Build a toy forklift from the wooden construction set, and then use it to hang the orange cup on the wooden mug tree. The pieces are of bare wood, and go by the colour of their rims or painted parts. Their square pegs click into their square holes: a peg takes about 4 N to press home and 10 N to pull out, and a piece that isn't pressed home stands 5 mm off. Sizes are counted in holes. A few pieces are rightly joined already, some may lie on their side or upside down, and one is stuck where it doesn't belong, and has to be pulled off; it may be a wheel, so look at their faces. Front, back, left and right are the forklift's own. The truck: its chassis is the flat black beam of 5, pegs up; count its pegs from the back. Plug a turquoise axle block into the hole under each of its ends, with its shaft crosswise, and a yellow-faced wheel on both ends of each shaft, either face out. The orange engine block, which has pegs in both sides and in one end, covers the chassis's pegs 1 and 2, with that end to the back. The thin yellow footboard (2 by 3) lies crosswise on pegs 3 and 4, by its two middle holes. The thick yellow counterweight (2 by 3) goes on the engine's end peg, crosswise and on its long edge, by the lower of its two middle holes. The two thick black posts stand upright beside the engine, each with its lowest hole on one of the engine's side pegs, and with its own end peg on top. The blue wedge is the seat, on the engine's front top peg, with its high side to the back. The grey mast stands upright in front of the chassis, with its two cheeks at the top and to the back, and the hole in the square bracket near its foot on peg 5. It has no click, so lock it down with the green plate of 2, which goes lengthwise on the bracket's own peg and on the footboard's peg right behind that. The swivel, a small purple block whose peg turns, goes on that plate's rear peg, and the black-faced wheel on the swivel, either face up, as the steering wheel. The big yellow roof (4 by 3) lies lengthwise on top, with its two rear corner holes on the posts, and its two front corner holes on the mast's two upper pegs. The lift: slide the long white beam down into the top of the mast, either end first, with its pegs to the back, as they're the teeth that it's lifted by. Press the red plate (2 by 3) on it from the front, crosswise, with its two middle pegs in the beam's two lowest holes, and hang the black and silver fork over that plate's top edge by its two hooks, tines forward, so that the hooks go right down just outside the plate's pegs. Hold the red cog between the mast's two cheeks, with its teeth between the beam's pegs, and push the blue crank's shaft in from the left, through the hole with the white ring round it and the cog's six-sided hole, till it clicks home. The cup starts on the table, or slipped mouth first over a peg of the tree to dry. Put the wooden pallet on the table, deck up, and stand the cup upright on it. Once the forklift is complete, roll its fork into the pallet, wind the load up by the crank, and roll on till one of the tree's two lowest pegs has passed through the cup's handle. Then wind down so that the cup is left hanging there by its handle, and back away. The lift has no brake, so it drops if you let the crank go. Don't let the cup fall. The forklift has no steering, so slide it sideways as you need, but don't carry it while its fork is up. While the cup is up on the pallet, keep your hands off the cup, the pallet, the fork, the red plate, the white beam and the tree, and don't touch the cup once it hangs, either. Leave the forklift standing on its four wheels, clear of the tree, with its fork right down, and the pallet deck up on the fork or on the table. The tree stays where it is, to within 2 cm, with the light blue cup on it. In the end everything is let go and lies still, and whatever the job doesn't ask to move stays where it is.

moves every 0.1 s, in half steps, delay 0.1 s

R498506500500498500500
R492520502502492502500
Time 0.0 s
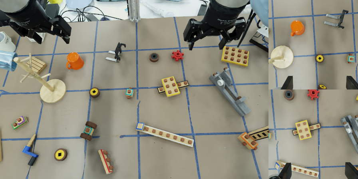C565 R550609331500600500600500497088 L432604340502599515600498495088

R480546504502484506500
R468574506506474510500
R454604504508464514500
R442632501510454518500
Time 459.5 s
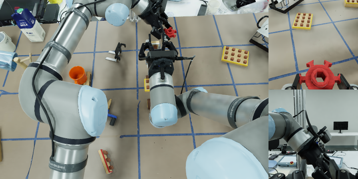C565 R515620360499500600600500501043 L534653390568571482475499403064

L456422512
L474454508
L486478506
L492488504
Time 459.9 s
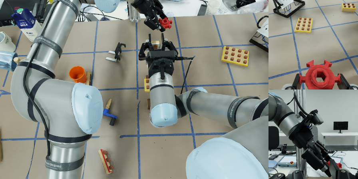C565 R515620360499500600600500501043 L529642392568571482475499403064

L494494504
L496496502
hold
hold
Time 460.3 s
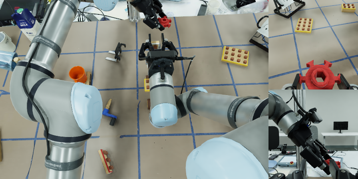C565 R515620360499500600600500501043 L528640392568571482476499403064

hold
hold
hold
L502504500
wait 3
L490508494498502502490
L456522478494506508490
L405540449488514514490
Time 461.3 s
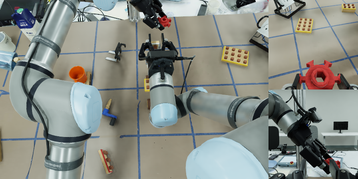C565 R515620360499500600600500501043 L527640392568571482475499403064

L345556406480522522490
L290562354472534526490
L323548370476530522490
L296544324468538520490
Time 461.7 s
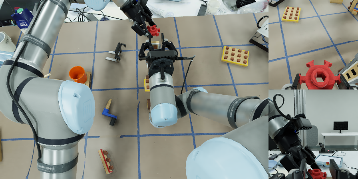C565 R515620360499500600600500501043 L512647383561574472468490406064

L349526362476530512490
L318518310466538510490
L298502260458546504490
L334498296464540502490
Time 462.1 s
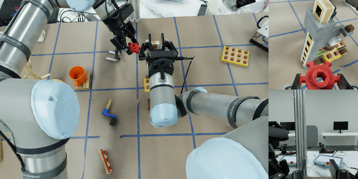C565 R515620360499500600600500501043 L490651363550574455456477413064

L322480258458544494490
L372480319468532494490
L366464291462536488490
L368454281460536482490
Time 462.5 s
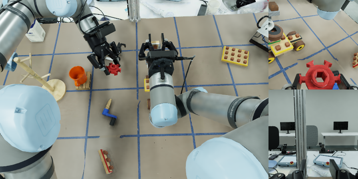C565 R515620360499500600600500501043 L470650337541565436442464427064

L396460325468530484490
L406456333468528482490
L431462371476520484490
L453472410482514490490
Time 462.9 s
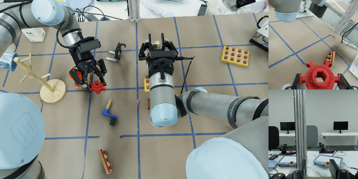C565 R515620360499500600600500501043 L457646315535552422431458441064

L469480442490508494490
L484488468494504496490
L492494484
L494496492
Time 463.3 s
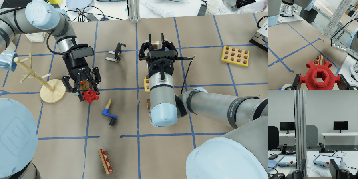C565 R515620360499500600600500501043 L452643306533546418427457447064

L496498496
hold
hold
hold
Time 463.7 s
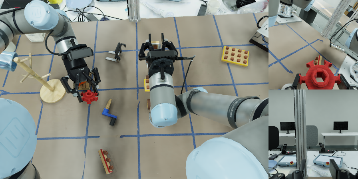C565 R515620360499500600600500501043 L452643305534545417427458447064

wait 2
R484502494498494502500
R440504475488480504500
R379514439474460510500
R317524388458438516500
R270540328440422523500
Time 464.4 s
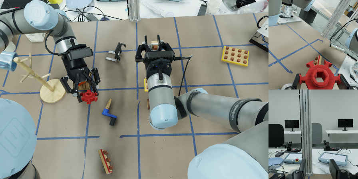C565 R509621357491505600600502509043 L452643305534545417427458447064

R310536348448434519500
R304548300436430521500
R362538343452450514500
R358546299442444517500
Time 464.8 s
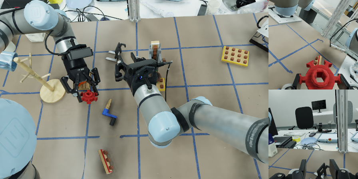C565 R484626339462524589592515535043 L452643305534545417427458447064

R364550269436444517500
R396542309448454515500
R410540305446458513500
R436532343458468510500
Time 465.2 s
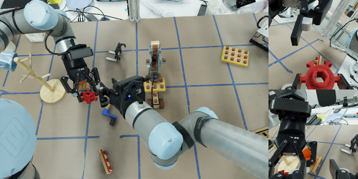C565 R468631315442540571581531549043 L452643305534545417427458447064

R457522386470478506500
R473512426480486504500
R486506460490492502500
R494502480494496500500
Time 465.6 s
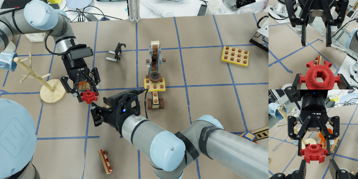C565 R462634300434547558575541552043 L452643305534545417427458447064

R498502490
R498500494
hold
hold
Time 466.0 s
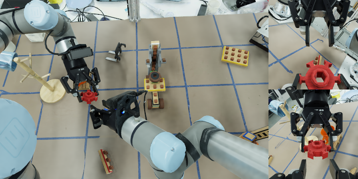C565 R462635298433549556574542553043 L452643305534545417427458447064

hold
hold
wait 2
R496504508502502502517
R492506512504502502517
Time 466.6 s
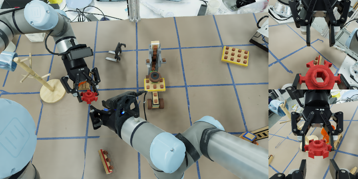C565 R461634298433549556574542552043 L452643305534545417427458447064

R486510516504502504517
R484514518504502504517
R484514520504502504509
R484514518
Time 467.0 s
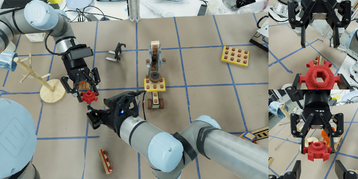C565 R460635299433547557574542553060 L452643305534545417427458447064

R488512514
R488512512
R488510512
R488510510
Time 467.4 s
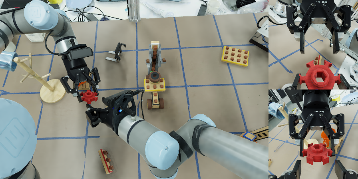C565 R459636301433545558574542553060 L452643305534545417427458447064

R488510510
R488510510
R490508508
R490508508
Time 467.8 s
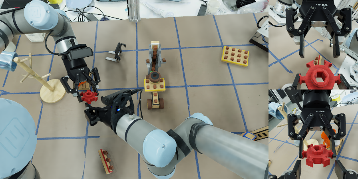C565 R457637303432545558574542553060 L452643305534545417427458447064

R492508506
R492508506
R492508506
R492506506
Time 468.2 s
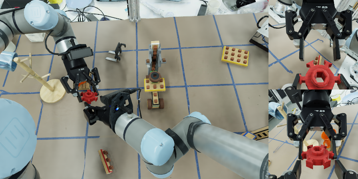C565 R456638303432545558574542553060 L452643305534545417427458447064

R494506506
R494506506
R494506504
R494506504
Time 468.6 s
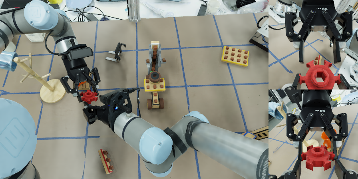C565 R455638304432545558574542553060 L452643305534545417427458447064

R494506504
R494506504
R494506506
R494506504
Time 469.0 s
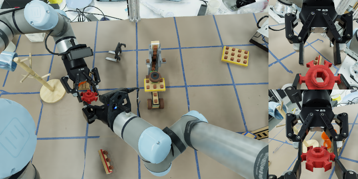C565 R455639305432545558574542553060 L452643305534545417427458447064

R496506504
R496504502
R498504502
hold
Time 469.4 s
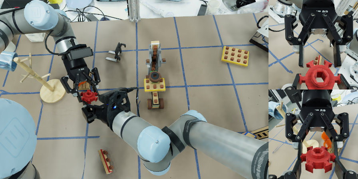C565 R454639305432545558574542553060 L452643305534545417427458447064

hold
R500502500500500500460
R500502500500500500460
R500500500500500500460
hold
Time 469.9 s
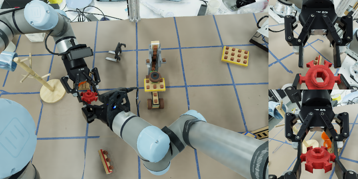C565 R454640305433545558574542553056 L452643305534545417427458447064

R500500500500500500460
R500500500500500500460
R500500500500500500460
R500500500500500500460
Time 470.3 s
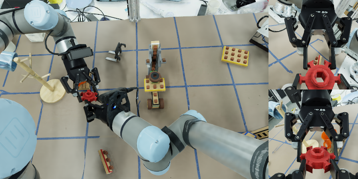C565 R454640305433545558574542553043 L452643305533545417427458447064

hold
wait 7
L502500500500500500518
L502500500500500500518
L500500500500500500518
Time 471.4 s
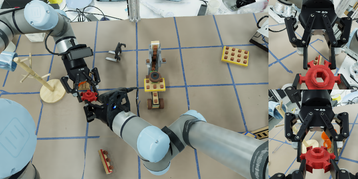C565 R454640305433545558574542553043 L452643305533545417427458447064

L500500500500500500518
L500500500500500500518
L500500500500500500505
hold
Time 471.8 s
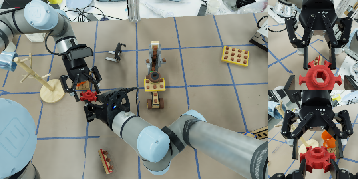C565 R454640305433545558574542553043 L452643305534545417427458447082

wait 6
L496494508
L494490516
L490488522
L488486526
L488486526
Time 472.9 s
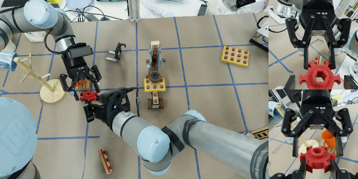C565 R454640305433545558574542553043 L452642307534545417427457447081

L488488526
L490490522
L490490520
L490490518
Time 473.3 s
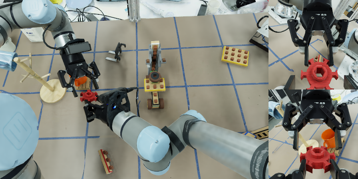C565 R454640305433545558574542553043 L450640309534545417427457447081

L490492518
L492492516
L492492516
L494494514
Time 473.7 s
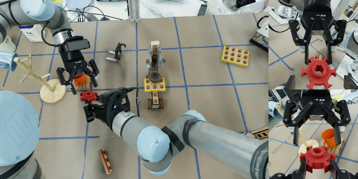C565 R454640305433545558574542553043 L449639311534545417427457447081

L494494514
L494494512
L494494512
L494496510
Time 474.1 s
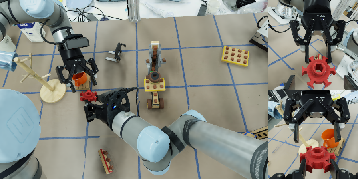C565 R454640305433545558574542553043 L449638313534545417427457447081

L494496510
L494496510
L494496510
L496496510
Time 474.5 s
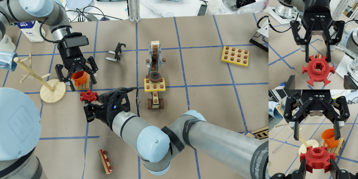C565 R454640305433545558574542553043 L449638314534545417427457447081

L496496508
L496496508
L496496508
L494496508
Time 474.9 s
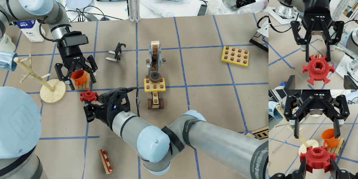C565 R454640305433545558574542553043 L448637315534545417427457447081

L494496508
L496498506
L496498506
L498500504
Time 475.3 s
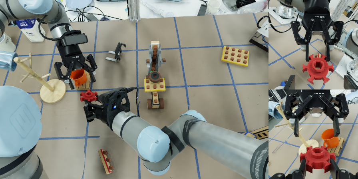C565 R454640305433545558574542553043 L448637315534545417427457447081

L498500504
hold
hold
hold
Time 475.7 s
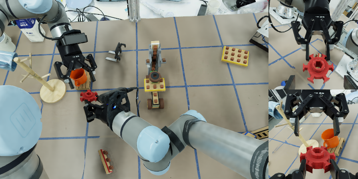C565 R454640305433545558574542553043 L448637316534545417427458447081

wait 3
R500460500
R500420500
R500420500
R500434500
R500458498
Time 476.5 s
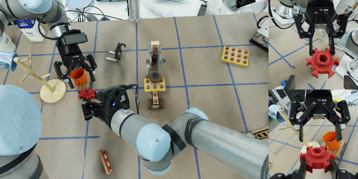C565 R454634305433546558574542553043 L448637316534545417427458447081

R500478498
R500490500
hold
R500504500
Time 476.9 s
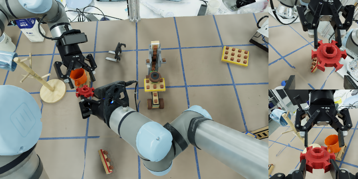C565 R454629305433545558574542553043 L448637316534545417427458447081

R500508500
R500508500
R500508500
R500508500
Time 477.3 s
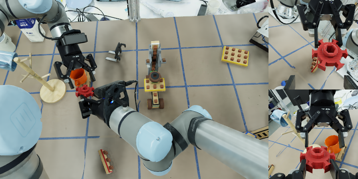C565 R454629305432545558574542553043 L448637316534545417427458447081

R500506500
hold
hold
hold
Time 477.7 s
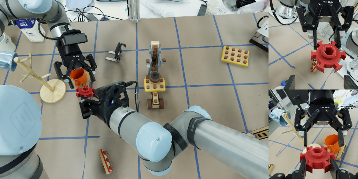C565 R454630305433545558574542553043 L448637316534545417427458447081

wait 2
R534500514500510500490
R624506541500536498490
R749512563498570498490
R733510558500566498490
R823518551500590500490
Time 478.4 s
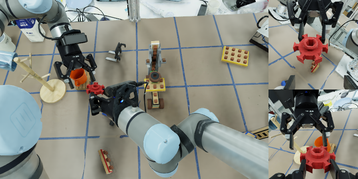C565 R467631309441546566580542543043 L448637316534545417427458447081

R752514529500570500490
R812520509502586502490
R738514498502566502490
R764518477502574502490
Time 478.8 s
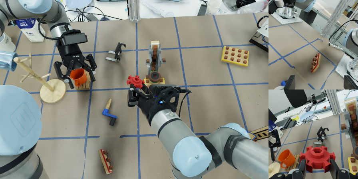C565 R501633314465547581590542514043 L448637316534545417427458447081

R726516468502566500490
R670512470502550500490
R610506477502532500490
R562502487502518500490
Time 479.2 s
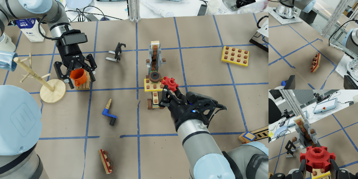C565 R528635311488546588590542490043 L448637316534545417427458447081

R530500494502508500490
R514498498
R506498498
hold
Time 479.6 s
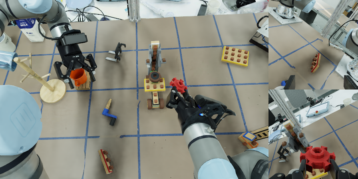C565 R533635310493546589590542486043 L448637316534545417427458447081

hold
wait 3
L500502498502502500500
L504508494510506498500
L508518490520514494500
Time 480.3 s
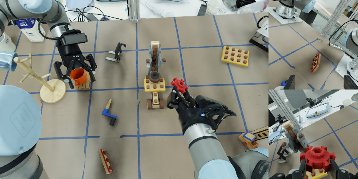C565 R534635310493545589590542485043 L448637316534546418427458447081

L514528482532524490500
L518538478546536488500
L524548474558546483500
L528552474566556481500
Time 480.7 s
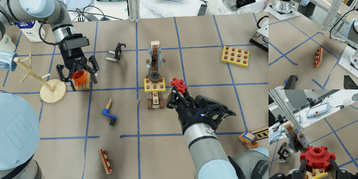C565 R533635310493545589590542486043 L449640314528554421421467449081

L530556474574564481500
L532554476580572481500
L534550478582576481500
L534542480584580483500
